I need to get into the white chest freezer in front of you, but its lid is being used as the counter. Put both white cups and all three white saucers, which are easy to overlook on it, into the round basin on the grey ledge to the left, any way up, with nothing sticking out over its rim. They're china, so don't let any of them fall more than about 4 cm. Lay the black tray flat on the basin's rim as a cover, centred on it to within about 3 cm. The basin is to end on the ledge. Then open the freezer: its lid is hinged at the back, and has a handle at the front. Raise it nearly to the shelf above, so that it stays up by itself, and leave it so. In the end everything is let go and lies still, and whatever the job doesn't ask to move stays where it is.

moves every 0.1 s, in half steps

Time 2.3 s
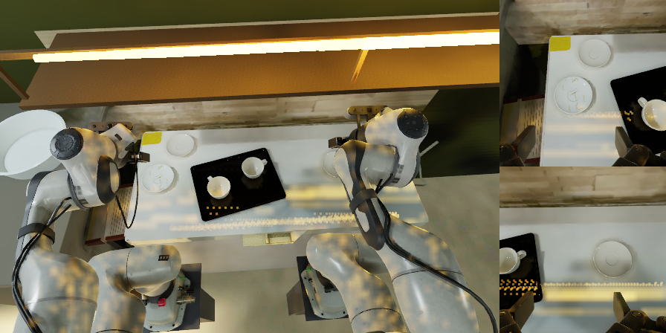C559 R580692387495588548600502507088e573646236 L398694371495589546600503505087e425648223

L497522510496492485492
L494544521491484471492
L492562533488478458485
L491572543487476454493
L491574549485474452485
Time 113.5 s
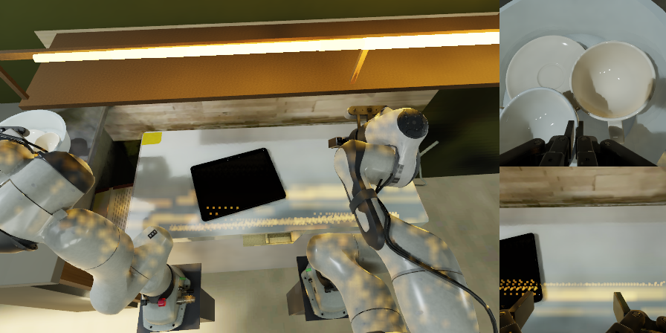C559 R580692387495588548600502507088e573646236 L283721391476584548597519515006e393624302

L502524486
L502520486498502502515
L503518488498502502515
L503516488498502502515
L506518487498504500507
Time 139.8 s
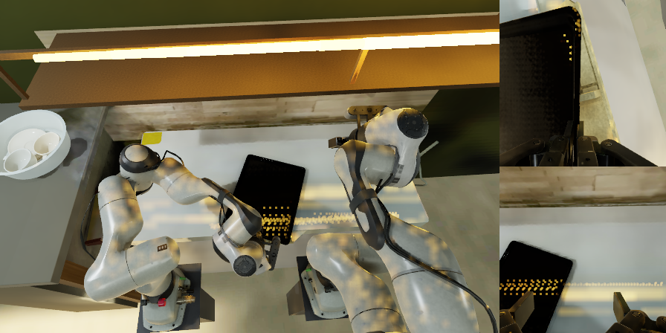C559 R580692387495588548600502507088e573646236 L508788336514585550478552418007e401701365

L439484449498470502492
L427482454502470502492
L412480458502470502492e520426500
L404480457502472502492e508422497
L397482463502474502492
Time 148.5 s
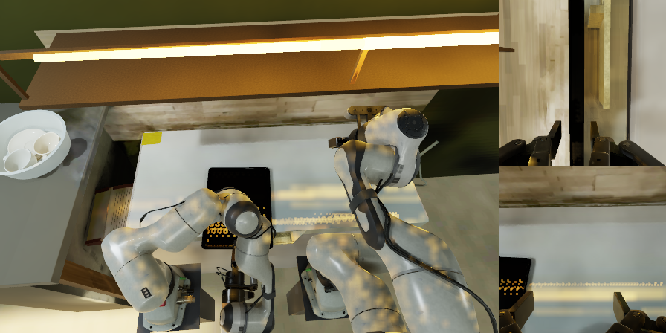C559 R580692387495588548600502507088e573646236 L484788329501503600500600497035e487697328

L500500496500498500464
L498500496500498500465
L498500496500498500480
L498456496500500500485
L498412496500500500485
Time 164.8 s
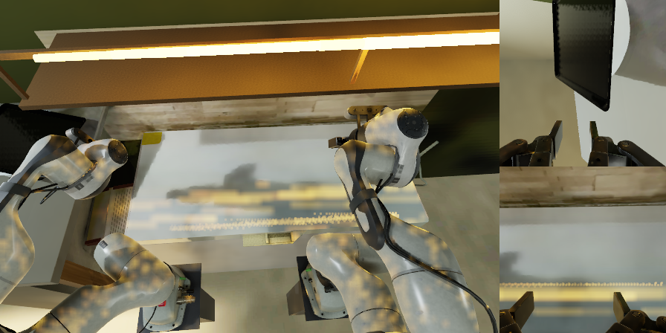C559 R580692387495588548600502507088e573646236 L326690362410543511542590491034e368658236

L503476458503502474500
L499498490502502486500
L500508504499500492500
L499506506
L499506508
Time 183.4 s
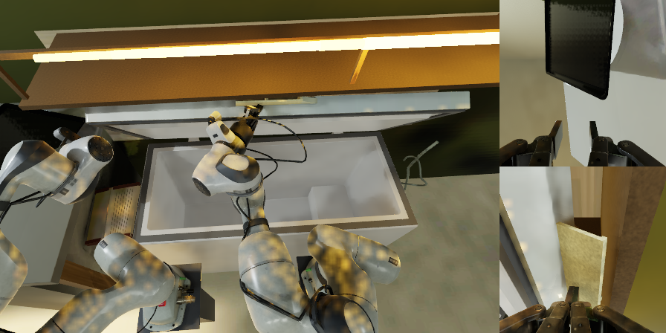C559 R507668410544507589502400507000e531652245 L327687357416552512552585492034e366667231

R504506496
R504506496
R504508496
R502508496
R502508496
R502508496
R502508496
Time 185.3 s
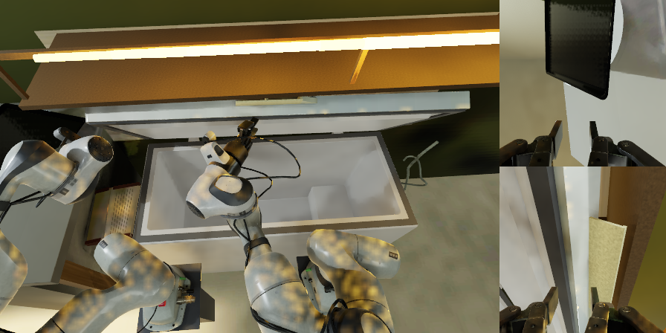C559 R502674396544508590502400508040e541652239 L327687357416552512552585492034e366667231

R491504471
R491502473
R491502475
R491502475
R490500477
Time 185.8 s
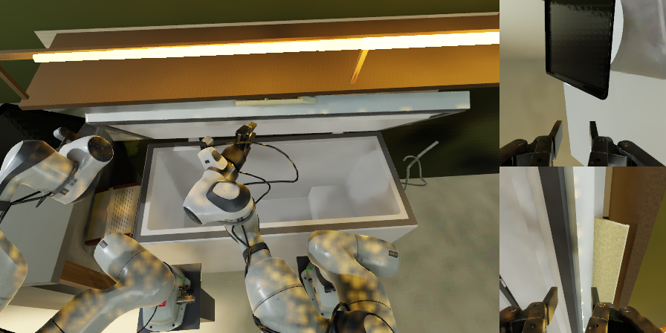C559 R501676393544508590502400508041e543652238 L327687357416552512552585492034e366667231

R492498481
R496496485
R497494490
R497494492
R497494492
R497494492
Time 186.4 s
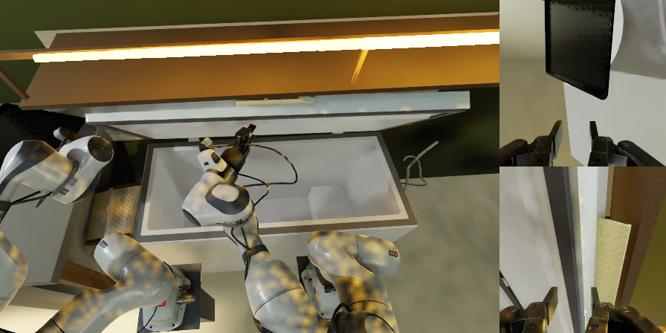C559 R501677392544509589503400508041e543653237 L327687357416552512552585492034e366667231

R497490492
R498488496
R500488500
R502492502
R502496504
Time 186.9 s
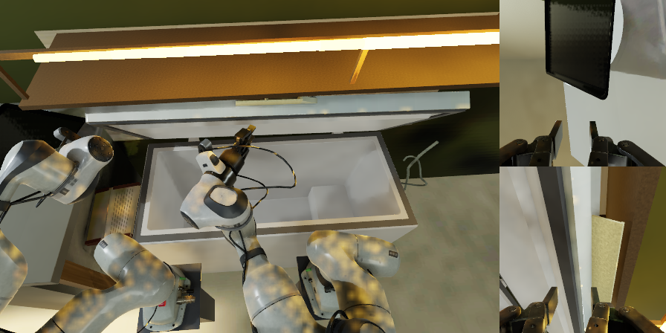C559 R500675390545506589504400505041e542656235 L327687357416552512552585492034e366667231

R499500506
R498502504
R496502504
R496504502
R496504502
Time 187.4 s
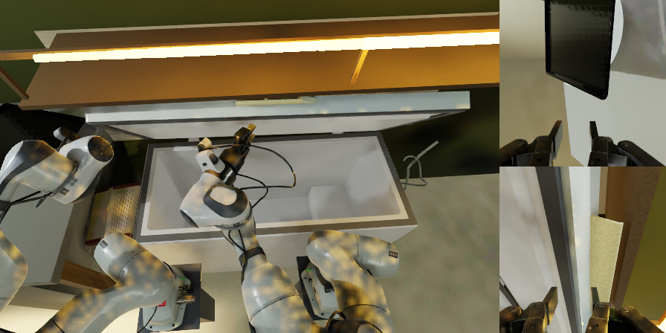C559 R500675391545506589503400506041e541657235 L327687357416552512552585492034e366667231

R498506502
R498506502
R498506502
R498506502
R500504502
R500504502
R500504502
R502504500
R502504500
R502504500
R502504500
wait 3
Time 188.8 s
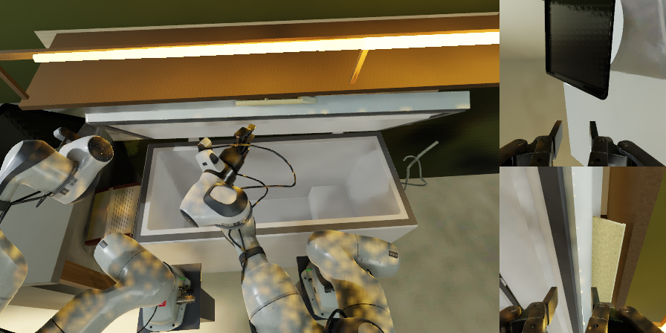C559 R500675391545507589503400507041e541656236 L327687357416552512552585492034e366667231

hold
hold
hold
hold
hold
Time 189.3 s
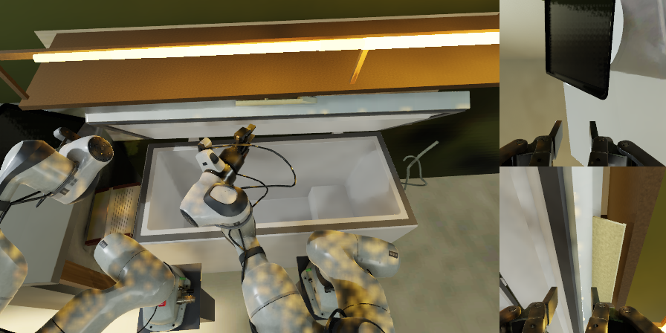C559 R500675391545507589503400507041e542656236 L327687357416552512552585492034e366667231

done
